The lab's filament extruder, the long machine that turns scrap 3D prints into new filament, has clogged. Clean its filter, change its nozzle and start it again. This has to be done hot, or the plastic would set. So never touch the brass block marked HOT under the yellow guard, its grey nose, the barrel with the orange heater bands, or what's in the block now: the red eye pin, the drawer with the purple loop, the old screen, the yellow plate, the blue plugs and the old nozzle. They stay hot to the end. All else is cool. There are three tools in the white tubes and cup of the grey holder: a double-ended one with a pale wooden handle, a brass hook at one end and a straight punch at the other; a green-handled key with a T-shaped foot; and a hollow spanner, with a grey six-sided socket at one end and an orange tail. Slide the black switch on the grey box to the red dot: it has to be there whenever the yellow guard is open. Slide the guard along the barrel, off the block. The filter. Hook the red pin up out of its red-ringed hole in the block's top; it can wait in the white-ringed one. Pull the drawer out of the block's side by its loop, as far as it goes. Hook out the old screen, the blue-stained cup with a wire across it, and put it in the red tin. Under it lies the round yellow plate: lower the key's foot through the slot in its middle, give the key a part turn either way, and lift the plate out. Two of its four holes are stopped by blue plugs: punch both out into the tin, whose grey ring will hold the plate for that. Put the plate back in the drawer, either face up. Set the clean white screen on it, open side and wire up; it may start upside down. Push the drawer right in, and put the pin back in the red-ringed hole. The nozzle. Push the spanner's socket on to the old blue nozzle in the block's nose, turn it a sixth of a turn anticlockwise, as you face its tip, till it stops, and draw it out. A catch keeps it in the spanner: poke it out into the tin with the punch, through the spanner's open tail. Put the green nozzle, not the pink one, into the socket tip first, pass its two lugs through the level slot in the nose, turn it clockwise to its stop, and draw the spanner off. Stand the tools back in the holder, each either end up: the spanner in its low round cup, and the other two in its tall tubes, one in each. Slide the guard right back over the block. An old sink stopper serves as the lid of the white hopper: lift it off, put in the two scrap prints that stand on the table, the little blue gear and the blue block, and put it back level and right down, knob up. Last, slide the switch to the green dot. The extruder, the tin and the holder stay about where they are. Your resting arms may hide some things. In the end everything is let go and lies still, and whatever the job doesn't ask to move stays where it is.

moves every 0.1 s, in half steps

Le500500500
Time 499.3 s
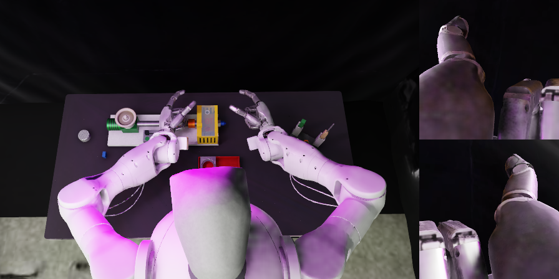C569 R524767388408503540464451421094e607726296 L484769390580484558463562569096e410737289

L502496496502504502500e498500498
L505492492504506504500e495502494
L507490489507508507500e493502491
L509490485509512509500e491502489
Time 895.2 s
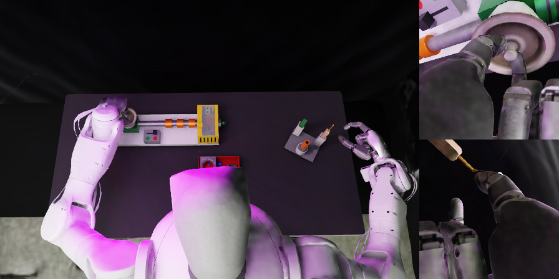C569 R619768360426545550446503416029e617743242 L422785381503600502464499593013e401740276

L500504500500500500495e496492502
Le496492502
hold
hold
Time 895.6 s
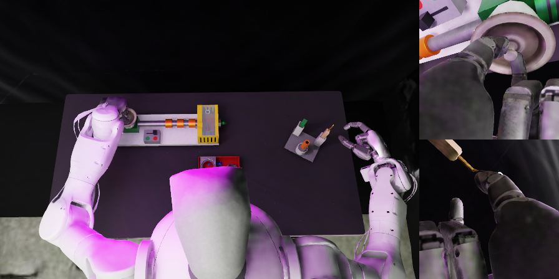C569 R619768360426545550446503416029e617743242 L422786381503600502464499593010e401739276

L500500498498500500505
L500500498498500500505
L498496498500500500510
L498492500500500500509
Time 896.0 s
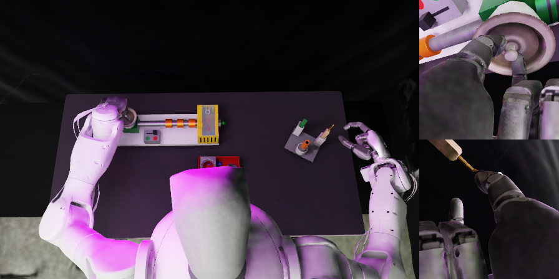C569 R619768360426545550446503416029e617743242 L422785380503600502464499593017e401739276

L498484500500500500505
L500476500
L500480500
L500480500
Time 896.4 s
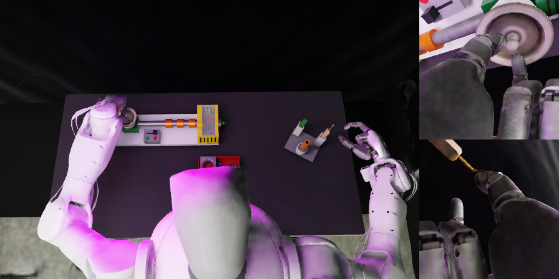C569 R619768360426545550446503416029e617743242 L422781381503600502464499593019e400738276

L498476500
L498484500
hold
hold
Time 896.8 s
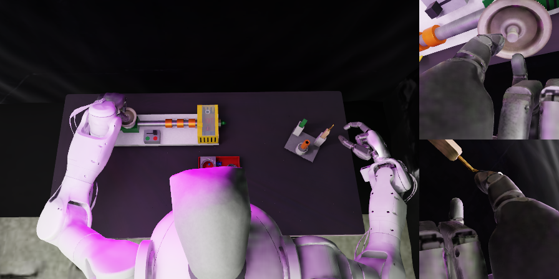C569 R619768360426545550446503416029e617743242 L422778381503600502464499593019e400737276

hold
L498508500
L498512500
L500512502
L500512502
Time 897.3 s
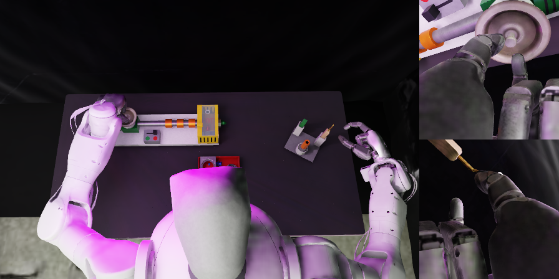C569 R619768360426545550446503416029e617743242 L422780381503600502464499593019e400737276

L500510502
L500510500502500500500
L500508500
L498508500
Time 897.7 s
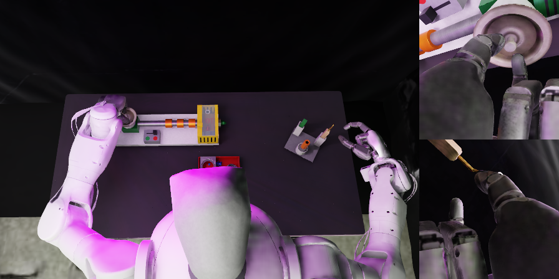C569 R619768360426545550446503416029e617743242 L422782381503600503464498593019e400738276

L498508502
L500508502500502500505
L500506500502502500505e494492500
L500506500
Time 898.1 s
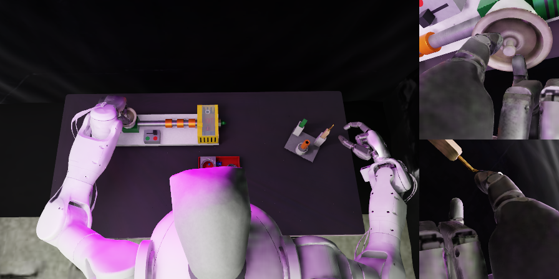C569 R619768360426545550446503416029e617743242 L422784381503600503464498593023e400737276

L498506502
L500506502
L502504500
L500502500500500500475
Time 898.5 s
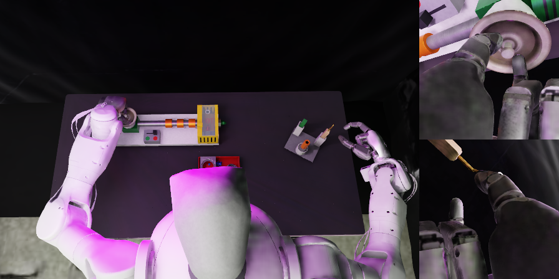C569 R619768360426545550446503416029e617743242 L421785381503600504464498593017e400737276

L500502500500500500475
L500502500500500500491
L500500500500500500491
L500500500500500500491
L500498500
L500496500
L500494500
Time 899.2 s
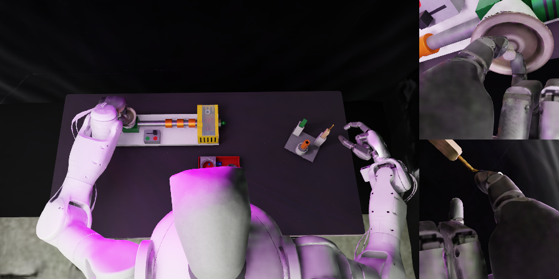C569 R619768360426545550446503416029e617743242 L421785381503600503464498593011e400737276

L500492500
L500494500
hold
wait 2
L500502500496500498491
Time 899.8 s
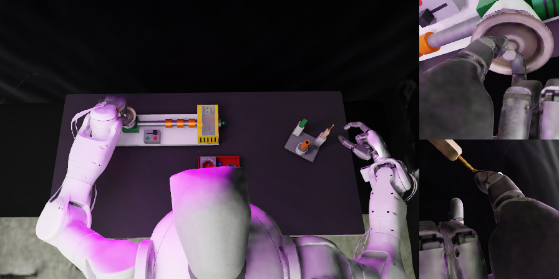C569 R619768360426545550446503416029e617743242 L421784381503600503464498593011e400737276

L500504498494500498491
L502504496494500496491
L502506496492500495491
L502506500
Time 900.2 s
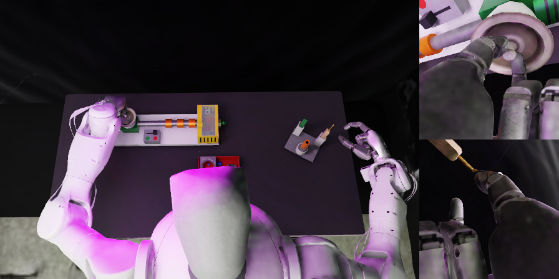C569 R619768360426545550446503416029e617743242 L422785380505600499464503593011e400737277

L502506500
L500504500
L500504500
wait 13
L498502498
L498502498
L498502498
hold
hold
hold
hold
hold
hold
hold
L498500498500500500507
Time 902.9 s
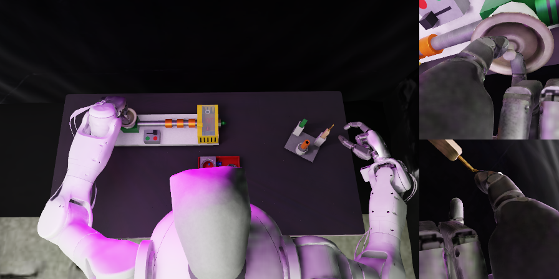C569 R619768360426545550446503416029e617743242 L422785380506600499464503593011e400737277

hold
L498500500500500500514
hold
L500498500500500500496
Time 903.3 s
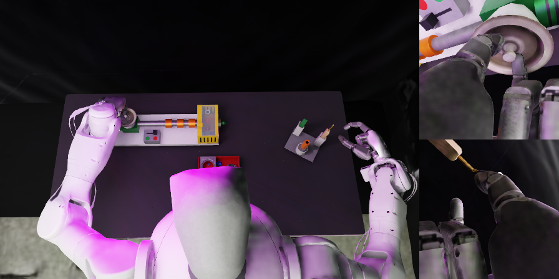C569 R619768360426545550446503416029e617743242 L422785380506600498464504593018e400737277

L500500500500500500491
L500500500500500500495
hold
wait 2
L502498500500500500506
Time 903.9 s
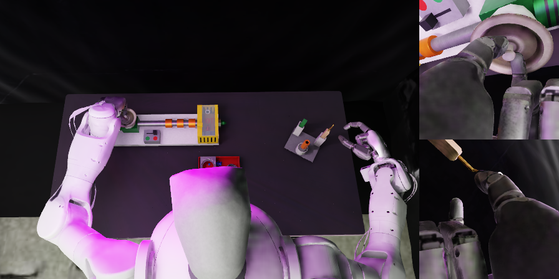C569 R619768360426545550446503416029e617743242 L421785380506600498464504593012e400737277

L502496500500500500506
L500494500500500500511
L500492502500500500509
L500482502500500500505
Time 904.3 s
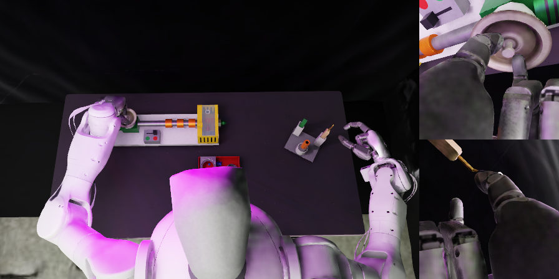C569 R619768360426545550446503416029e617743242 L421784380505600498464504593022e400736277

L500474500
L500476500
L500476500e490482501
L500474500e488480501
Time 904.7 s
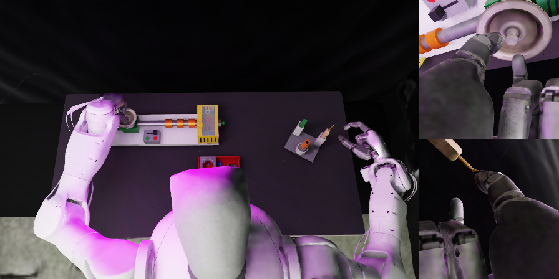C569 R619768360426545550446503416029e617743242 L422779380506600498464504593023e399734278

L498484502
hold
hold
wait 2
L508500499504504506500e496498498
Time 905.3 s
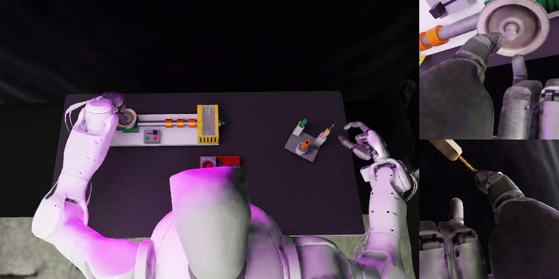C569 R619768360426545550446503416029e617743242 L422778380505600499465503594023e398733278

L534502497514516521500e491490493
L567506487525528534500e485482491
L597512470529538536500e481478486
L608518449528540528500e481478484
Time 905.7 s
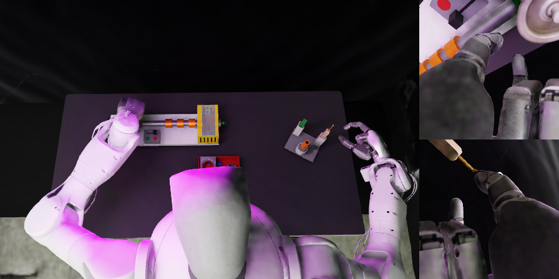C569 R619768360426545550446503416029e617743242 L438779376484597518489480597023e395730276

L599518440523536516500e483482485
L564512453515524507500e489488489
L524504482506508502500e494494496
hold
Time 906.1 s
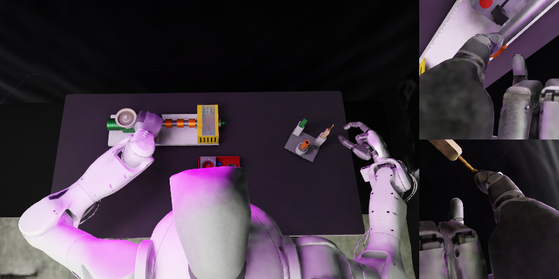C569 R619768360426545550446503416029e617743242 L449781369482594529503471596023e393728274

hold
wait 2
L498510500
L498520500
L498526502
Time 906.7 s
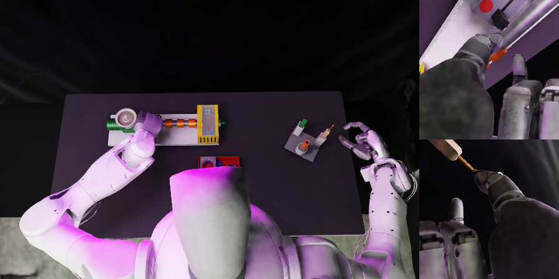C569 R619768360426545550446503416029e617743242 L449784369482594529503471596023e393728274

L498528502
L498522502
L498522502
L498526502
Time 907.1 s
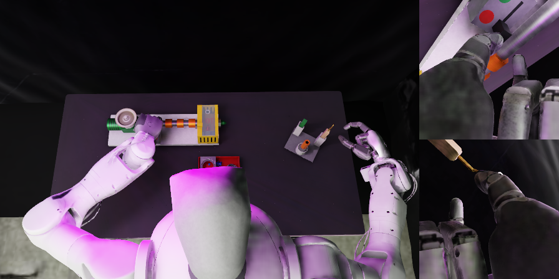C569 R619768360426545550446503416029e617743242 L448789369482594529503471596023e394730274

L500520500
L500520502e506516496
L500524504e508518497
L502524502
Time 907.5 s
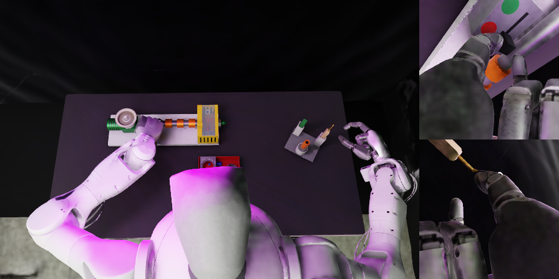C569 R619768360426545550446503416029e617743242 L448794370482594529503471596023e395733274

L502516502
L502510500
L500506502
L500504502502500500485
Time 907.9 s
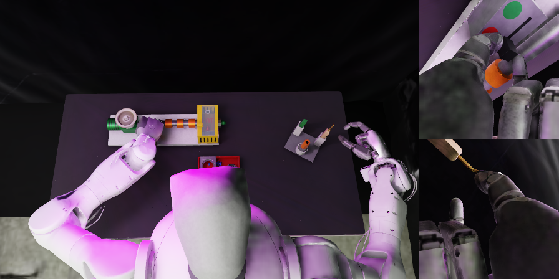C569 R619768360426545550446503416029e617743242 L448796370482594529503471596019e396733274

L502502500502500500485
L502500500500500500494
hold
hold
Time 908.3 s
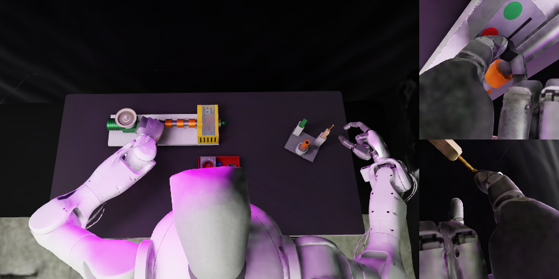C569 R619768360426545550446503416029e617743242 L448796370482594530503470595014e396733274

hold
L496500500
L492500499
L486500499
L484500499
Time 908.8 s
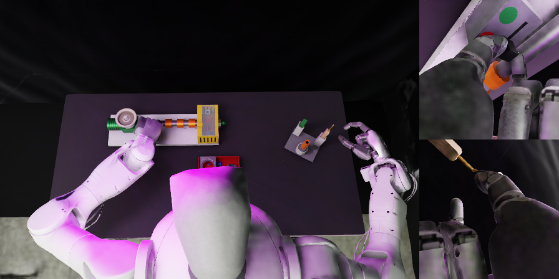C569 R619768360426545550446503416029e617743242 L446796370482594530503470595014e395733273

L482500501
L482500501
L484500499
L484500499
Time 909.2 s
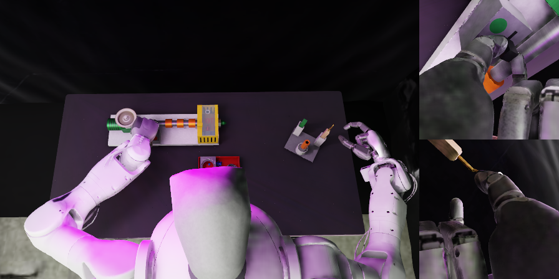C569 R619768360426545550446503416029e617743242 L443796370482594530503470595014e394732272

L486500499
L490500499
L492500499
L494500500
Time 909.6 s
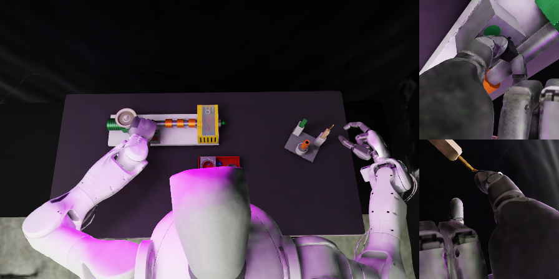C569 R619768360426545550446503416029e617743242 L441796370482594530503470595014e394731272

L496500500
L496500500
L496500500500500500514
L498500500500500500514
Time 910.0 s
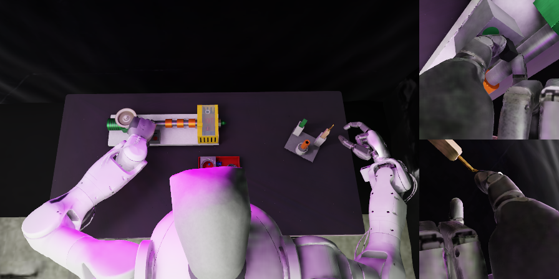C569 R619768360426545550446503416029e617743242 L441796370482594530503470595019e393731271

L498500500500500500508
hold
hold
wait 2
L500490500
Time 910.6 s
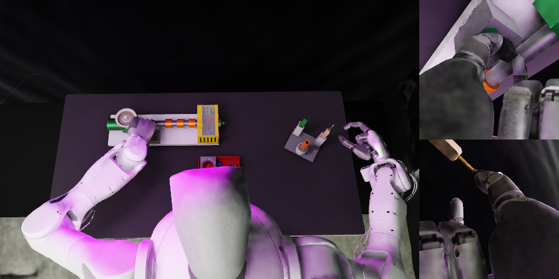C569 R619768360426545550446503416029e617743242 L440796370482594530503470595024e393731271

L500480500
L500474498
L500474494
L500474494
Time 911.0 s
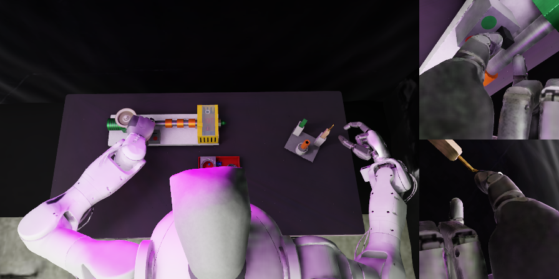C569 R619768360426545550446503416029e617743242 L441791369482594530503470595024e392729270

L500472494
L500476496
L501478492
L501476488
